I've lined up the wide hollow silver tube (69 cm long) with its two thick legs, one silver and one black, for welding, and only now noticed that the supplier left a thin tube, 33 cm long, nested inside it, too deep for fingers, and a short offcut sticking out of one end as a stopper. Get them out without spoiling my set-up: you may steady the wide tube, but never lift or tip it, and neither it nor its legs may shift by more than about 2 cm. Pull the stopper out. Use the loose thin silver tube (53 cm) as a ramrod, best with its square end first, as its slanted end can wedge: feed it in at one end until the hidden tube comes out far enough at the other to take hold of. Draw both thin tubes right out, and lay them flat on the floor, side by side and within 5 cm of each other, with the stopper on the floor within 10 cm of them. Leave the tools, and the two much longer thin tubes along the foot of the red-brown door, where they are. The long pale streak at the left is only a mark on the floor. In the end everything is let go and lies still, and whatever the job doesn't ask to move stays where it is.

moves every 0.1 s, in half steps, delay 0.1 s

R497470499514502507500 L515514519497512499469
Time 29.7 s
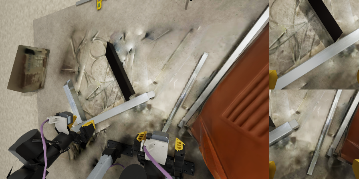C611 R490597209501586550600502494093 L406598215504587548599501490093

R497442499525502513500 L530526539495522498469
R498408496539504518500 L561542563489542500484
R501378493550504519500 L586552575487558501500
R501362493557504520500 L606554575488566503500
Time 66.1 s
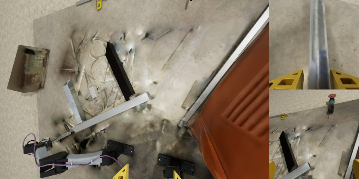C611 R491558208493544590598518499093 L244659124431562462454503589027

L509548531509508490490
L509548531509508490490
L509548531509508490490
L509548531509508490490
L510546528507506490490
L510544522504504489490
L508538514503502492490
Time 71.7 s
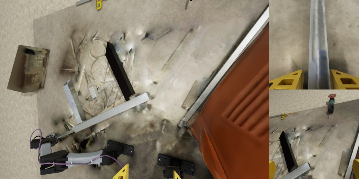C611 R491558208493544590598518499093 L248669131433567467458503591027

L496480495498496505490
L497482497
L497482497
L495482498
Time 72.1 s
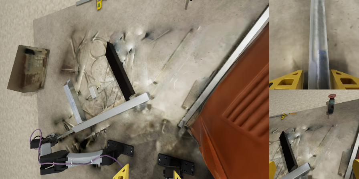C611 R491558208493544590598518499093 L248669131433566466457503590027

L497482497
L497484497
L497484497
L497484499
L497484497
L497484499
L497484497
L497484497
L497484497
L497484497
L497484499
L497484499
L497484499
L497486499
L497486499
L497486499
L497486499
L497486499
L497486499
L497486499
L497486499
L498488501
L498488501
L498488501
L498488501
L498488501
L498488501
L498488501
L498488501
L498488501
L498490501
L498490501
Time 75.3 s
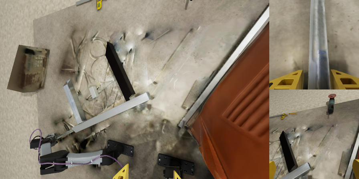C611 R491558208493544590598518499093 L247668130433565465457503590027

L498492501
L498492501
L498492501
L497492499
L504492498
L509492500
L518494505
L528500509
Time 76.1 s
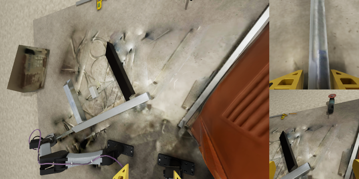C611 R491558208493544590598518499093 L247666130432565465457502590027

L532508512
L530516513
L524518509
L519518504
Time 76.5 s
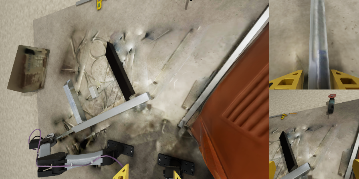C611 R491558208493544590598518499093 L251665132431564465457502590027

L513516501
L510514498
L510514498
L510516498
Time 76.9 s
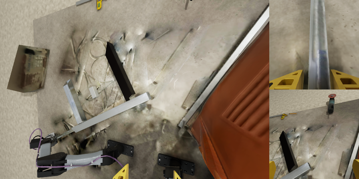C611 R491558208493544590598518499093 L252665133431564465457502590027

L510516498
L510516498
L511518500
L511518500
L510518498
L511518500
L511518500
L510518498
L510518498
L513520499
L513520499
L520526500
L522530501
L541532508501500493490
L553532516500500491490
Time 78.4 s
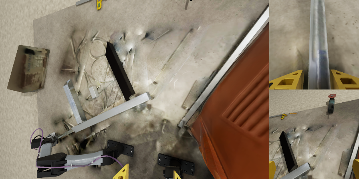C611 R491558208493544590598518499093 L253666133431564465457502590027

L574532528500500491490
L583528535501500493490
L593528542
L595528541500498496490
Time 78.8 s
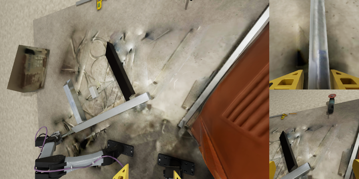C611 R491558208493544590598518499093 L265668138433567466458503591027

L598530537
L599532535500496496490
L591532527499496494490
L582532522499496494490
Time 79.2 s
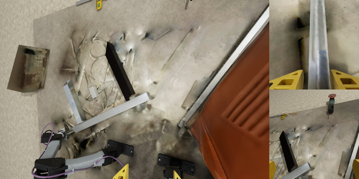C611 R491558208493544590598518499093 L279669146433567467459503591027

L566534515499496492490
L557540510498496490490
L539544504499496487490
L528546503499498487490
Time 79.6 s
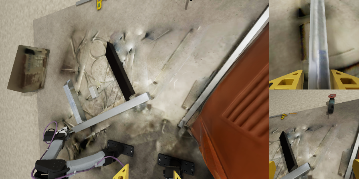C611 R491558208493544590598518499093 L286668149432565467458502591027

L524546500498498486490
L523546498498500486490
L525546498498500486490
L524546496498500486490
L525546498498500486490
L525546498498500486490
L525546498498500486490
L525546498498500486490
L525546498498500486490
L525544498498500486490
L523542497498500486490
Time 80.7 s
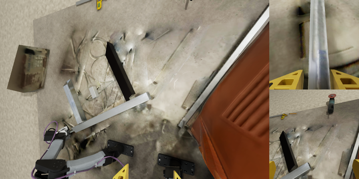C611 R491558208493544590598518499093 L286668150432566467457501590027

L519538498497500488490
L514534498497500488490
L516534497497500488490
L516534497497500488490
L514534498497500488490
L514534498497500488490
L516534497497500488490
L516534497497500488490
L516534497497500488490
L514534498497500488490
L516534497497500488490
L514534498497500488529
L514534498497500488529
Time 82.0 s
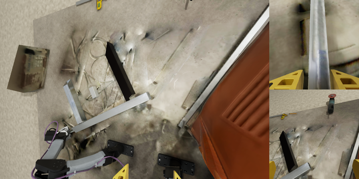C611 R491558208493544590598518499093 L287669150433566467457501590029

L514534498497500488525
L515534495497500488500
L515534493497500488500
L515534493499500487500
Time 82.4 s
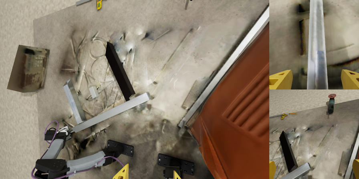C611 R491558208493544590598518499093 L287669150432566467457501590055

L517534495499500487500
L519534494499500487500
L517534495499500487500
L517534495499500487500
L517534495497502488500
L519534494497502488500
L519534494497502488500
L517534495497502488500
L506530493500506485500
L494528492503510483500
L466524478503508483500
L440520470502510484500
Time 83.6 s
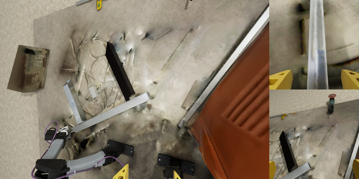C611 R491558208493544590598518499093 L286668150432566467457501590055

L414532449501508482500
L408554440501508478500
L406570437499510474500
L408576440500512471500
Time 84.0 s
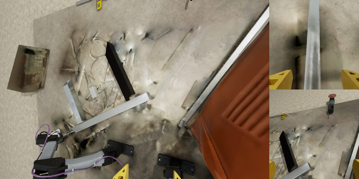C611 R491558208493544590598518499093 L269663143430563467456498590055

L409576442500512471500
L407578443501514473500
L424584448503512472500
L440592454502512471500
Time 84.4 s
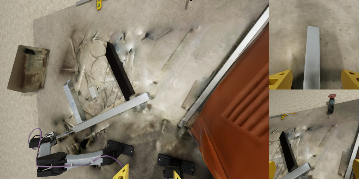C611 R491558208493544590598518499093 L248663133429562466456498590055

L470596467503512468500
L488596477503512468500
L512594488503512468500
L520586491505512472500
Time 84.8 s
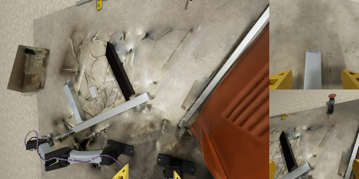C611 R491558208493544590598518499093 L238665128430562466456500590055

L516566493503506481500
L504542489500500491500
L504540489501500493500
L503542488501500493500
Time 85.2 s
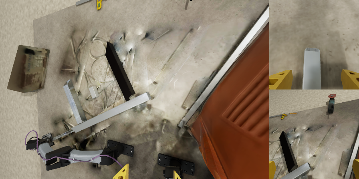C611 R491558208493544590598518499093 L238666129431564467457500590055

L506546489500500491500
L506546489500500491500
L506546489500500491500
L506546489500500491500
L506546489500500491500
L506546489500502491500
L506542489500502491500
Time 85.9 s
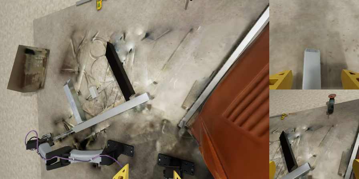C611 R491558208493544590598518499093 L238667129431564467457501590055

L505528491499500494500
L503512492
L501506493
L502506495
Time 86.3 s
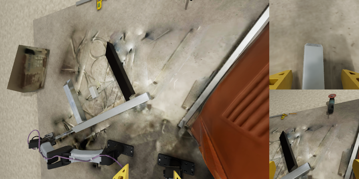C611 R491558208493544590598518499093 L239670128432565466457502590055

L504510494
L506512493
L506514493
L506512493
L506514493
L506514493
L506512493
L506512493500502496464
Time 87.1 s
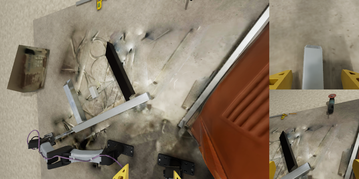C611 R491558208493544590598518499093 L238670128432565466457501590055

L504514494500502496464
L506512493500502496481
L505512496500502496494
L505512496500502496494
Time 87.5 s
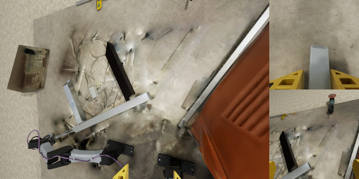C611 R491558208493544590598518499093 L238670128432565466457501590026

L505512496500502496494
L528510505507504486504
L550506515511508475500
L578506527516508467500
L601504540519506459500
L598502542518506461500
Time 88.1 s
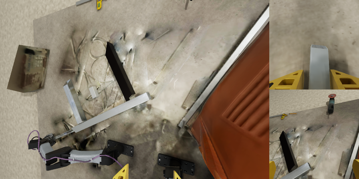C611 R491558208493544590598518499093 L241670128434567467456502590026

L605502549520506461500
L610500556521506460500
L615500562523508457500
L622500573525508454500
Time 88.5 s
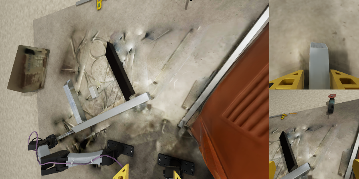C611 R491558208493544590598518499093 L251670129442576469455502589026

L628498581525508454500
L629498583525508454500
L635498587526508451500
L639498587528508450500
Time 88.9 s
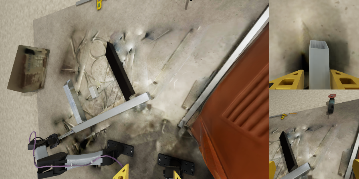C611 R491558208493544590598518499093 L262670134452584474455502589026

L639496580526508451500
L645494580528506450500
L650494582529506448500
L628494570524506454500
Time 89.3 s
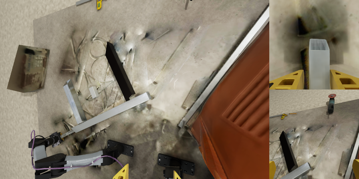C611 R491558208493544590598518499093 L273670141463591480455502589026

L624490567524506456500
L634492570525506454500
L652492575527504448500
L638492570525506452500
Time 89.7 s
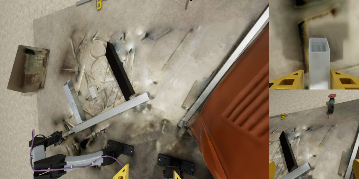C611 R491558208493544590598518499093 L281669145471594485455501589026

L638492570525506452500
L640490569525504452500
L654490571527504447500
L640488564524504450500
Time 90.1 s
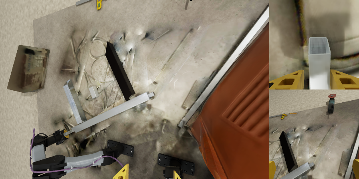C611 R491558208493544590598518499093 L289669150479597489456500590026

L633488559523504453500
L624488552522502455500
L592498535515504465500
L561510523507504473500
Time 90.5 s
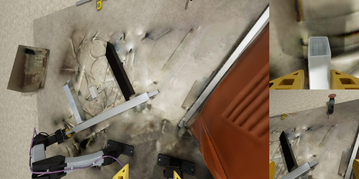C611 R491558208493544590598518499093 L294669153485599493456499590026

L535510509503506481500
L511512495500506489500
L483512481495506498500
L457512471492506506500
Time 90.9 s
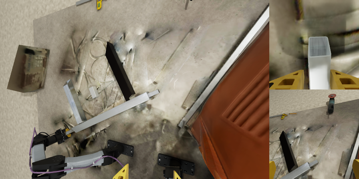C611 R491558208493544590598518499093 L294669153486599493456500590026

L443512466488506512500
L426514452485504520500
L411514439482502528500
L402514432479500531500
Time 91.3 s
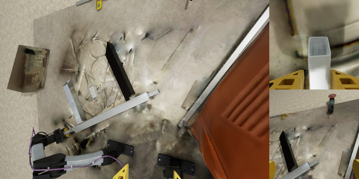C611 R491558208493544590598518499093 L289670152483598493459500591026

L393512427477498537500
L385514424474498540500
L388512425474498540500
L500500500500500500500
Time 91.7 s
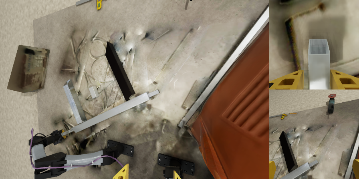C611 R491558208493544590598518499093 L278670147472595488460500592026

L500500500
hold
L501500506
hold
L500498500
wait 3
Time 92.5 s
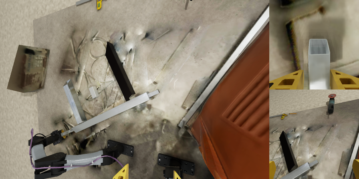C611 R491558208493544590598518499093 L278670147472595488460500591026

hold
L503502503
L504502500
hold
L504502500
L504502500
L503502501
L503502501
L503502501
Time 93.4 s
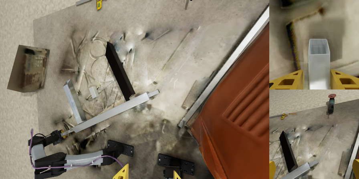C611 R491558208493544590598518499093 L278670147472595488460500591026

L504502500
L504502500
L504502500
L490486487496500511500
L477472473492500521500
L459486466489500525500
L438500460485500526500
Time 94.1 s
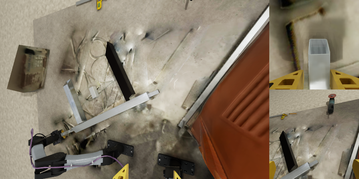C611 R491558208493544590598518499093 L278670147471595488460500591026

L415496446482498534500
L396496434479498540500
L383496423475496546500
L379494416473496547500
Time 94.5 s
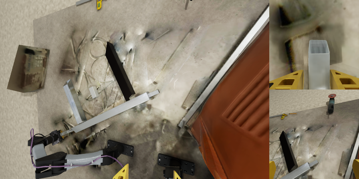C611 R491558208493544590598518499093 L271670145463592485460499592026

L381494415473494547500
L386494415473494547500
L393496416472494545500
L394496418471494543500
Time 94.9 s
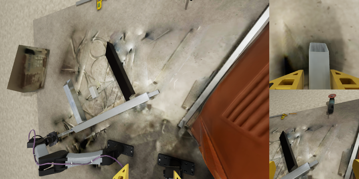C611 R491558208493544590598518499093 L256670137448582477459499591026

L405496424474494540500
L417496427476494535500
L442500438479494527500
L456500445483494521500
